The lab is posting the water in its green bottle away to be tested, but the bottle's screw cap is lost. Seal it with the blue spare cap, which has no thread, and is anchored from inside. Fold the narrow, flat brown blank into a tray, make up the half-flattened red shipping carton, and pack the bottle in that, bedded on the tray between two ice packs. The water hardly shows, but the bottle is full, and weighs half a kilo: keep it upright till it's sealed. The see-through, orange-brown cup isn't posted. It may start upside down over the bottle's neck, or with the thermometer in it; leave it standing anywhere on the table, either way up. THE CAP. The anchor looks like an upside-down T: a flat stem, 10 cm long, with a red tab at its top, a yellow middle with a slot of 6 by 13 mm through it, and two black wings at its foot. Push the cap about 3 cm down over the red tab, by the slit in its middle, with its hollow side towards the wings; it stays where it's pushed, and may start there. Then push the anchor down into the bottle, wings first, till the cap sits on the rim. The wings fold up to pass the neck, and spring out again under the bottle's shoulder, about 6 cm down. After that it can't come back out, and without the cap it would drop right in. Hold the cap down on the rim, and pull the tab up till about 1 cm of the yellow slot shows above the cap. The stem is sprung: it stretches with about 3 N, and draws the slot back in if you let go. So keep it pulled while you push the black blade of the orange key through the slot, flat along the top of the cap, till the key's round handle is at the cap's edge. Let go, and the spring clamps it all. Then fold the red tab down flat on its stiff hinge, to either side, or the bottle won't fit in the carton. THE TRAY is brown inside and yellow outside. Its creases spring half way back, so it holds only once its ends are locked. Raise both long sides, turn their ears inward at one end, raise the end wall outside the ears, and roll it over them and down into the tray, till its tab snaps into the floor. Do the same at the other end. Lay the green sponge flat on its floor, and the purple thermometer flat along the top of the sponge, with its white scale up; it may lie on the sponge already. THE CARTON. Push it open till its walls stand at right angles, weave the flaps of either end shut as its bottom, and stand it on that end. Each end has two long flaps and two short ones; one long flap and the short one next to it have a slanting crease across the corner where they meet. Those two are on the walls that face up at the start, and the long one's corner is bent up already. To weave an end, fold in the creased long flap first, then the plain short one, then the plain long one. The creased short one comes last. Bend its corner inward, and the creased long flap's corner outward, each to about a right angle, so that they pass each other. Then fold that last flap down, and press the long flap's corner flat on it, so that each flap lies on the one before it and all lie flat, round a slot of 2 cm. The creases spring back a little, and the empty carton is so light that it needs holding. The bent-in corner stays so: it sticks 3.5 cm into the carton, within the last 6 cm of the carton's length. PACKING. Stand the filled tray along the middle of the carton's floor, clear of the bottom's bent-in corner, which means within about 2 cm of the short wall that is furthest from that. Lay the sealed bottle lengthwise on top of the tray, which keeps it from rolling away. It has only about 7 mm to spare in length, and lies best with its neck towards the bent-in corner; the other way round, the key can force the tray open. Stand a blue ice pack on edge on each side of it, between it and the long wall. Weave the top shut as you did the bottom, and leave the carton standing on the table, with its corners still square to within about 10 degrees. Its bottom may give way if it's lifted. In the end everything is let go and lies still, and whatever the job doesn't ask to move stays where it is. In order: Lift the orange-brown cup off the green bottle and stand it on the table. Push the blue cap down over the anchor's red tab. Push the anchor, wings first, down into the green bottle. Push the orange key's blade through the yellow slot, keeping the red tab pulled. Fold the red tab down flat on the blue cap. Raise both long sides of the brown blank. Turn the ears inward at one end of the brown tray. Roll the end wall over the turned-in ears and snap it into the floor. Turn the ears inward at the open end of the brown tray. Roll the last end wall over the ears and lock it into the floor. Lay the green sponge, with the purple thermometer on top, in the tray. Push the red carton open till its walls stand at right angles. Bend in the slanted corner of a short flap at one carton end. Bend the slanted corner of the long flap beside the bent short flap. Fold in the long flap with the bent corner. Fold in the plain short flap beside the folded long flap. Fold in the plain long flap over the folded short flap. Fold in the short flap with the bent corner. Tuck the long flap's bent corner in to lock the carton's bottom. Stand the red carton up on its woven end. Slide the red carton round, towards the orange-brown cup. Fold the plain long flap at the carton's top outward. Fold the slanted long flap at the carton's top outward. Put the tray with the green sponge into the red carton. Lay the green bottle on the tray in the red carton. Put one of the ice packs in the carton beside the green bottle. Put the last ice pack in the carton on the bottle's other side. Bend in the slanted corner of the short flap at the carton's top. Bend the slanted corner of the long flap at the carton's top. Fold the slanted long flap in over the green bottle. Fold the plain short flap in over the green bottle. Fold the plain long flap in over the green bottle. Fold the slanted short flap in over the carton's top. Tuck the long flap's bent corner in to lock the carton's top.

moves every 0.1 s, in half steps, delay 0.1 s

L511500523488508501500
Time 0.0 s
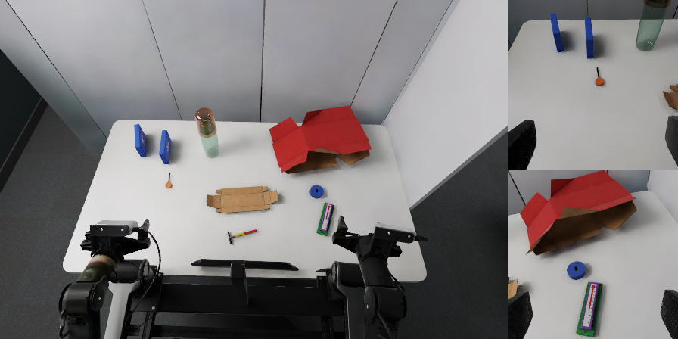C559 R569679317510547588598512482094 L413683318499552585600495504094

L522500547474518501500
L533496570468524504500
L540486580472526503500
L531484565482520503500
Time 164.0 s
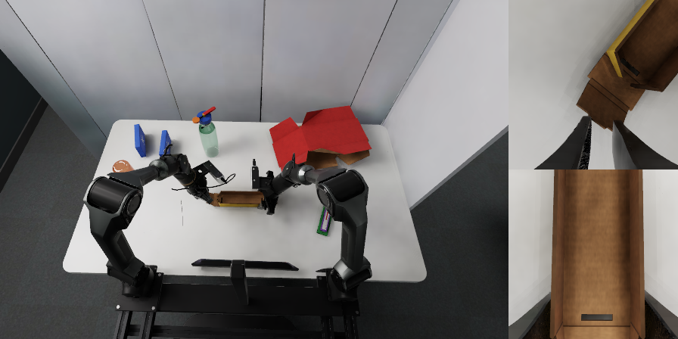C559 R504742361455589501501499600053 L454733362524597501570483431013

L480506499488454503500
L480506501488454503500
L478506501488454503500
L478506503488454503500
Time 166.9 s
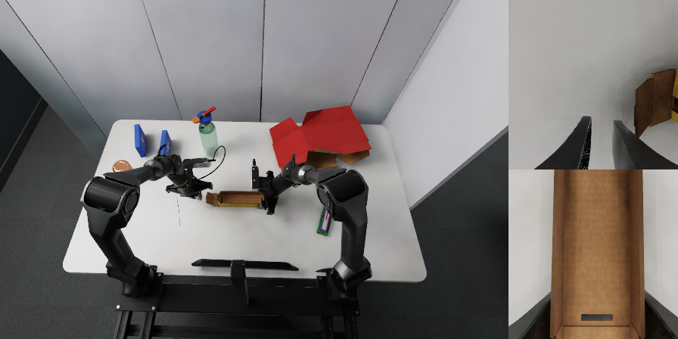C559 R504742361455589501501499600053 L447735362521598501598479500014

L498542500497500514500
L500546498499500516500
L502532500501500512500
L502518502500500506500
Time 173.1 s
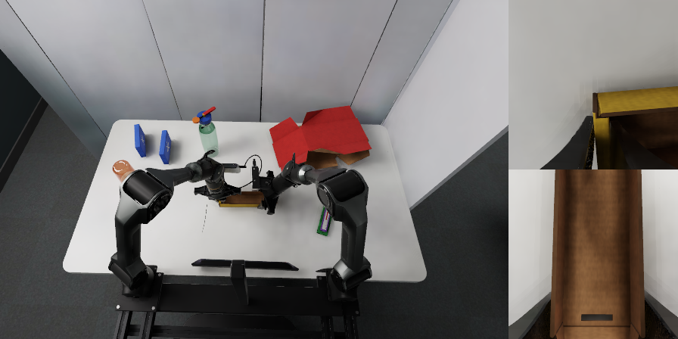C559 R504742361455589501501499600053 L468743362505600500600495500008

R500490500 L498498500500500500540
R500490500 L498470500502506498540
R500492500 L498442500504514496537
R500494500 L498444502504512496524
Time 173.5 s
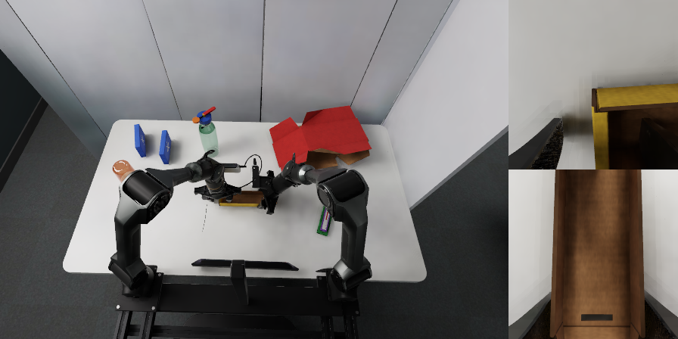C559 R504741362455589501503500600053 L468741362505600500600495499062

R502496498 L498460502508524496509
R502496498 L498474504510534494500
R502496498 L498482504512542491500
R502496496 L498488504513544489500
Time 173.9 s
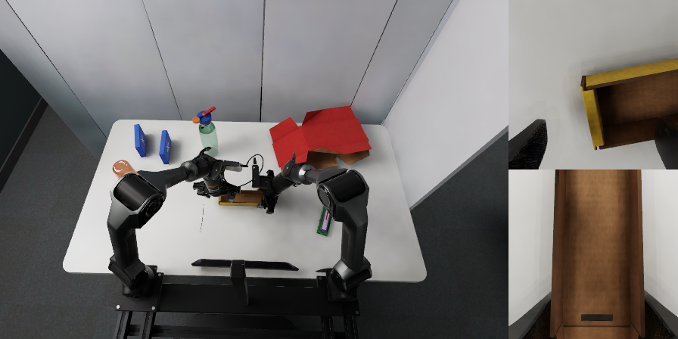C559 R504741362454589502503500600053 L468735361507600502598493484078

R502496496 L498490506515544489500
R502498496 L498490506515544487500
R502498496 L498488508515544487500
R502498496 L498490508515544487500
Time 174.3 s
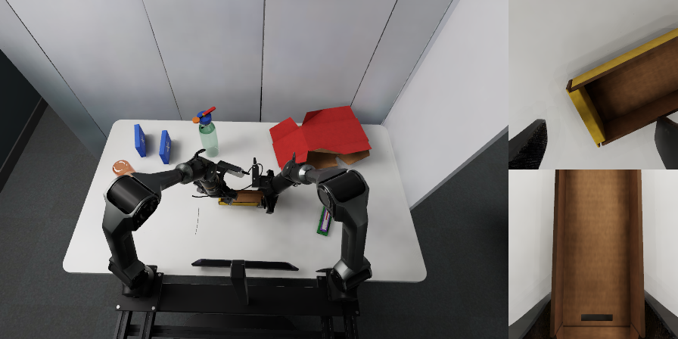C559 R504741362454589502503500600053 L469735361514599505591489459078

R502498496 L498490508515544487500
R502498496 L498490506515544489500
R502498496 L498490506515544489500
R502498496 L498490508515544489500
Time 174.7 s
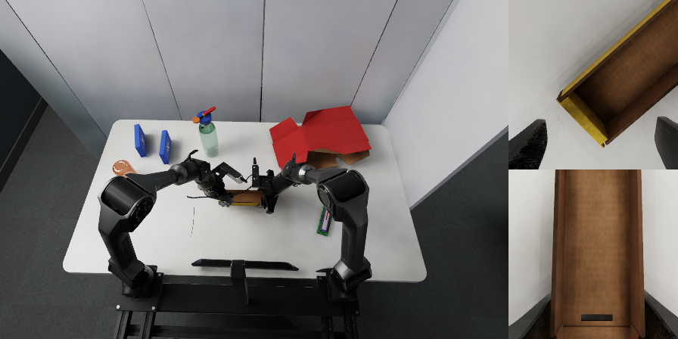C559 R504741362454589502503500600053 L469734361522597507576487436078

L496492508515544487500
L496492508515544487500
L496492506515544487500
L498492506515544489500
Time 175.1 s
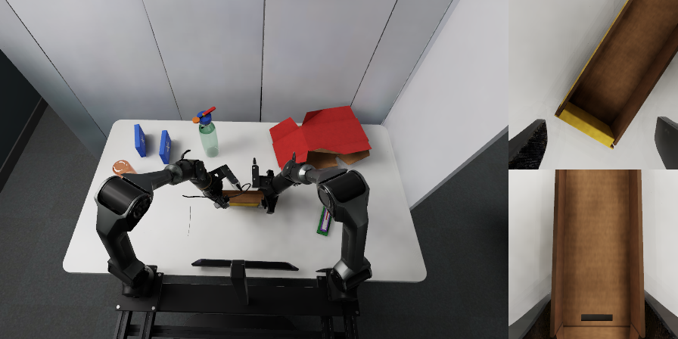C559 R504741362455589501502500600053 L469734361530595506556487418078

L498494506515544489500
L498494504515544489500
L496498502513544489500
L496502498513544489500
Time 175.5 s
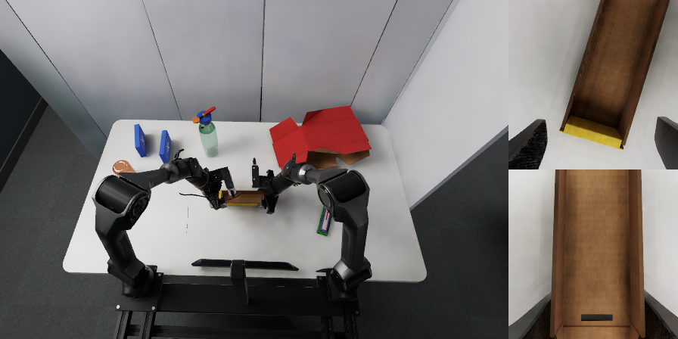C559 R504741361455589501502499600053 L470733362537593506533493406078

L498508496511544489500
L498514492509544490500
L502526492504532492500
L504532494502520496500
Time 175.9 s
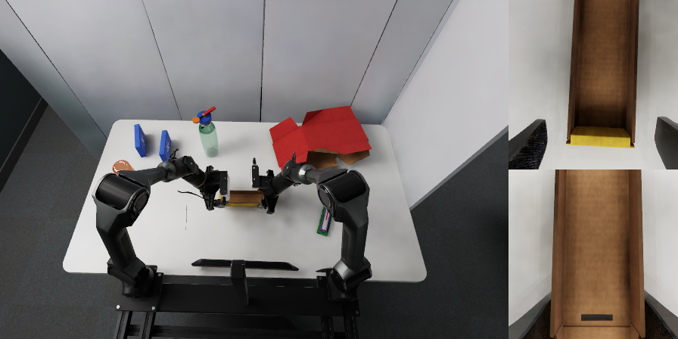C559 R504741361455589501502499600053 L470734363543590503508499400078

L504532494500510496500
L504528498500506498500
L502524500
L500518500
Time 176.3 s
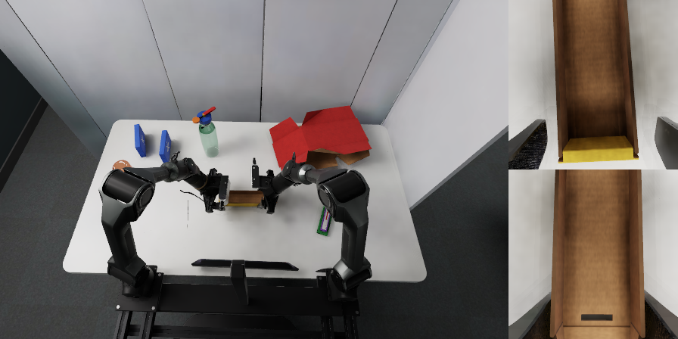C559 R504741361455589501502499600053 L471739362545589500500500400078

L500516500
L500518498
L498520498
L498520496
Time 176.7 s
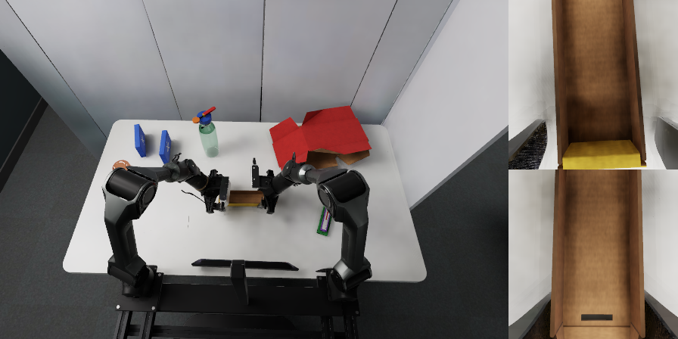C559 R504741361455589501502499600053 L471741362545589500500500400078

L498512496
L498508496
L498504496
L498504496
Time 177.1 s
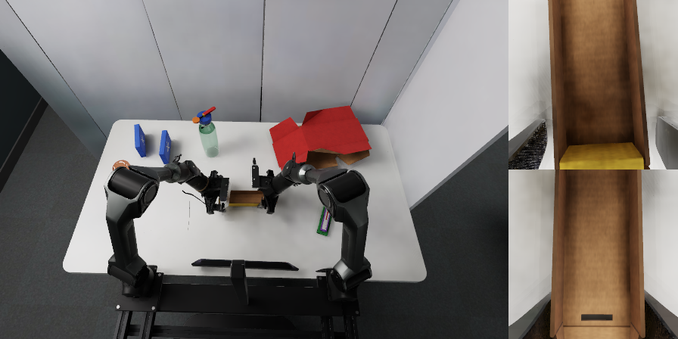C559 R504741361455589501502499600053 L471743362545589500500500400078

L498504496
L498504496
L498504496
L498504496
L498502498
hold
R500494500 L498500500500500500494
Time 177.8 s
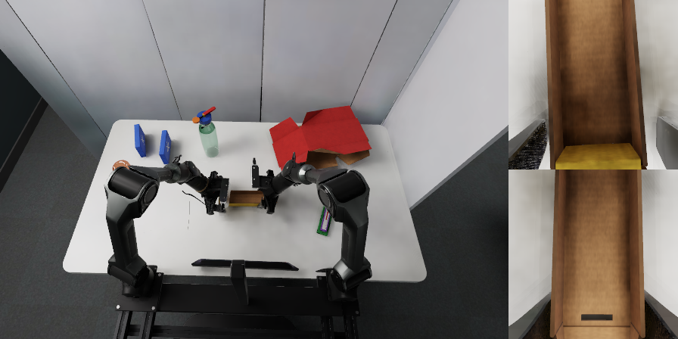C559 R504741361455589501502499600053 L471743362545589500501500400078

R500488500 L498500500500500500494
R500488502 L498500500500500500488
R500492502 L498500500500500500488
R500494504 L498500500500500500488
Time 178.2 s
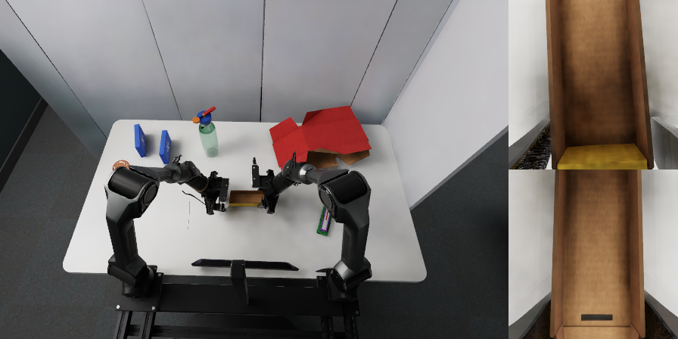C559 R504740361455589501501500600053 L471743362545589500501500400065

R498496506 L498500500500500500488
R498496506 L500500502500500500488
R498498506 L500500502500500500493
R498498506 L500500500500500500494
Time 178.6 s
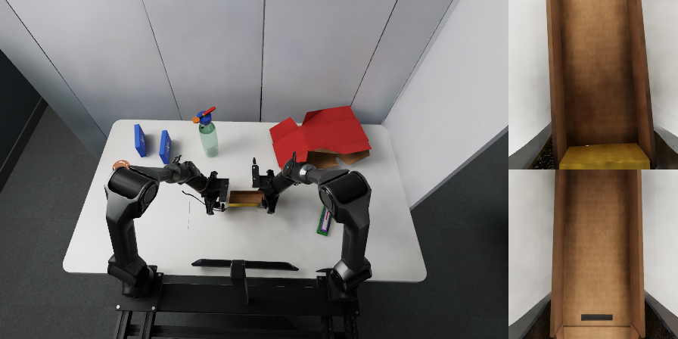C559 R504739361455589500501500600053 L471743362545589500500500400053

R498498506 L500500500500500500494
R498498506 L500500500500500500504
R498496506
R498498506
R498498506
R498498506
R498498506
R498498506
R498498504
R498498504
R500498504
R498498504
R498498504
R498498504
R498498504
R500498504502502502532
R498498504502502502532
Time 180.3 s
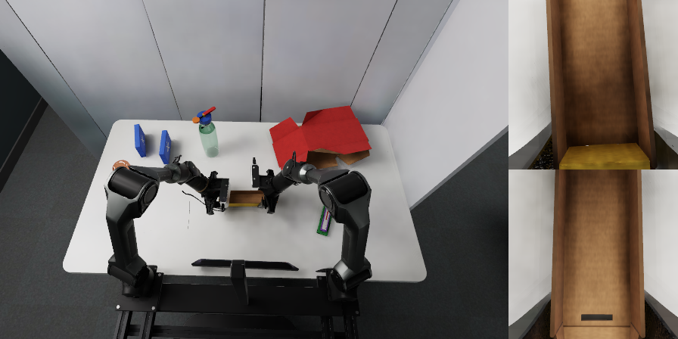C559 R504739361455589501501500600058 L471743362545589500501500400053

R500500502500502502520
hold
hold
R502502496
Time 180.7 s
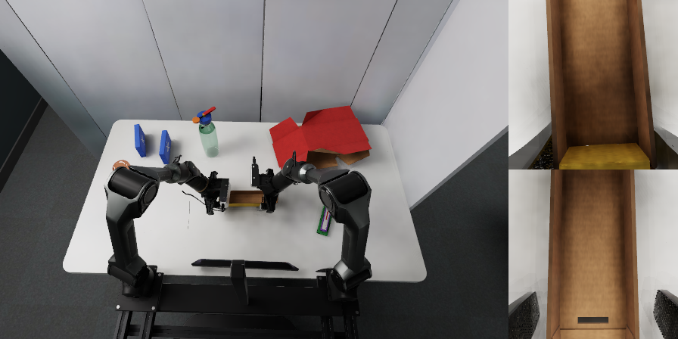C559 R503739362454589501502499600083 L471743362545589500501500400053

R502504496
R502504496
R502504496
R514502497499500486500
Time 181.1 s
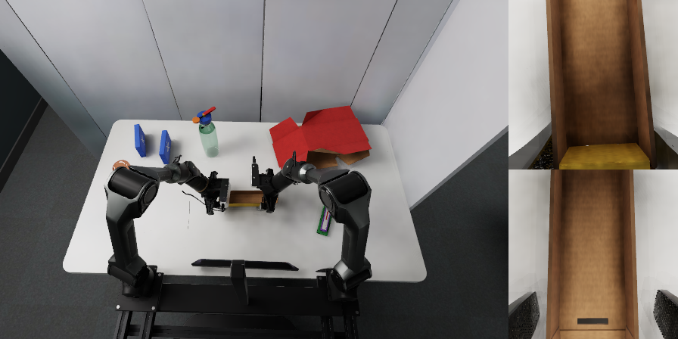C559 R503739362454589501502499600083 L471743362545589500501500400053

R526502499501500472500
R524500499501500476500
R526500497499498474500
R524500495499498474500
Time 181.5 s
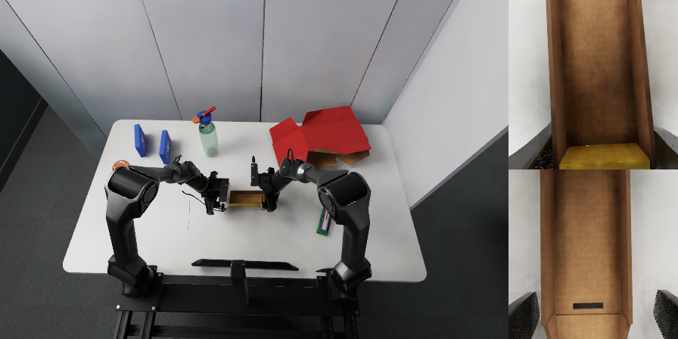C559 R506739362463593502503499600083 L471743362545589500501500400053

R524498495499498472500
R526500495499498472500
R526498497499500474500
R526498497499500474500
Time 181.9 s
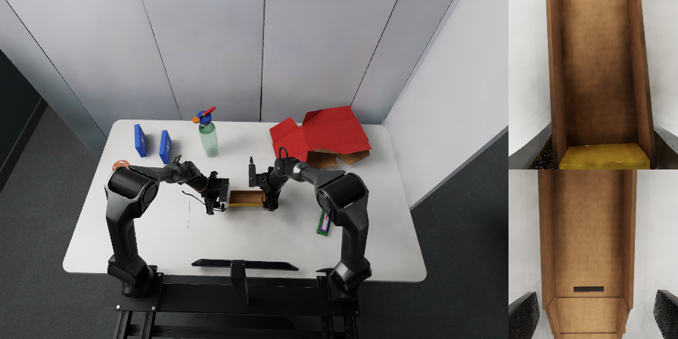C559 R509738362476597502501499600083 L471743362545589500501500400053

R524500497499500478500
R518502495497498484500
R512504495498498490500
R508506496
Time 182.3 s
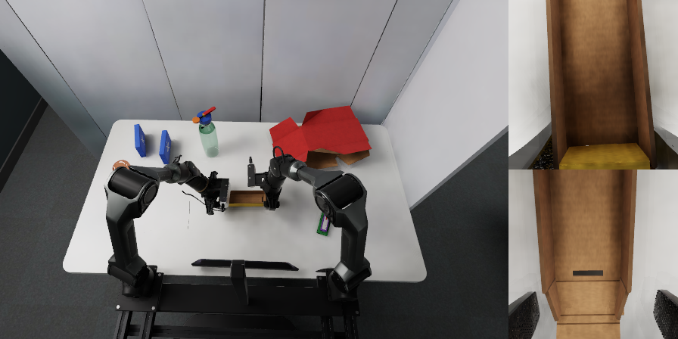C559 R511737362485599502502499600083 L471743362545589500501500400053

R506508496
R506508496
R506508496
R506508496
R506508496
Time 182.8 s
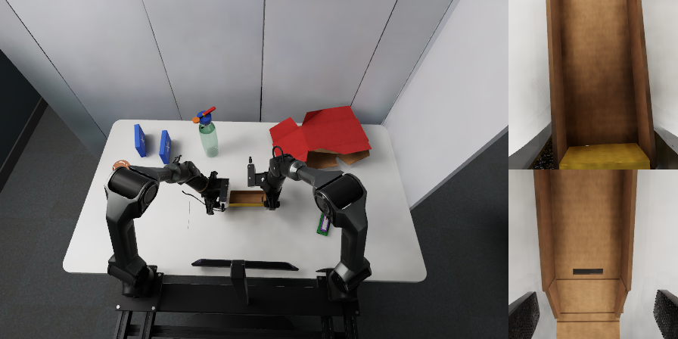C559 R512737362486599501501499600083 L471743362545589500501500400053

R504506496
R502506496
R502504498
hold
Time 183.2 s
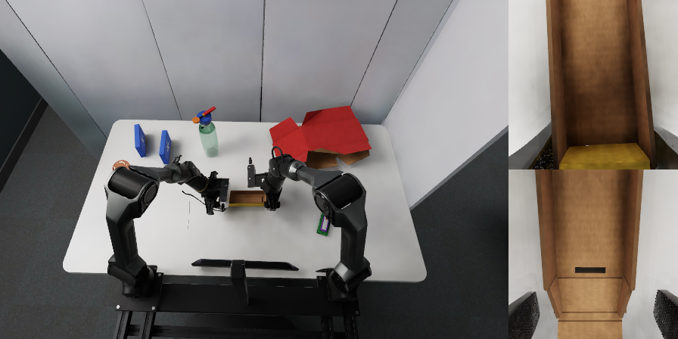C559 R512737362487599501501499600083 L471743362545589500501500400053

hold
L500500500500500500514
L500500500500500500507
hold
hold
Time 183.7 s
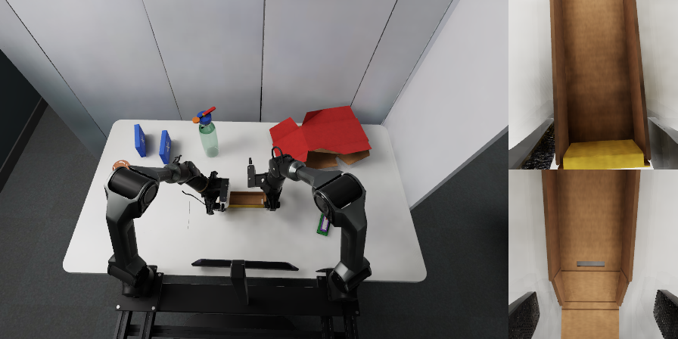C559 R512738362487599501501499600083 L471743362545589500501500400062

hold
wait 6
L500500500500500500494
L500500500500500500494
L500500500500500500489
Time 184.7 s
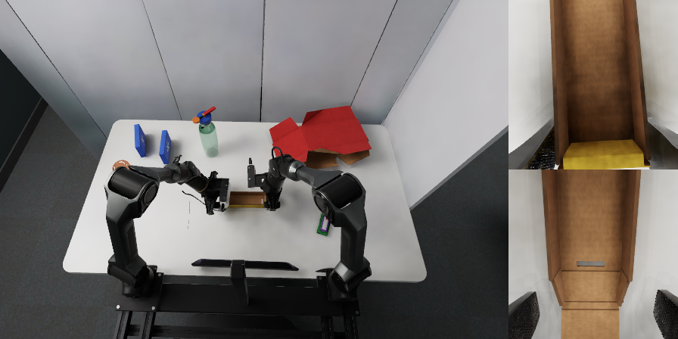C559 R512738362487599501501499600083 L471743362545589500501500400056

L500500500500500500492
L500500500500500500494
L500500500500500500494
L500500500500500500494
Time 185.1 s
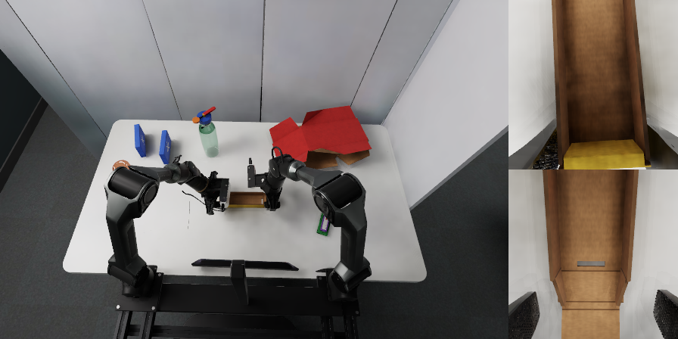C559 R512738362487599501501499600083 L471743362545589500501500400053

L500500500500500500504
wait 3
R500504496
R500508492
R502510490
R500508492
R498504498
R496500502
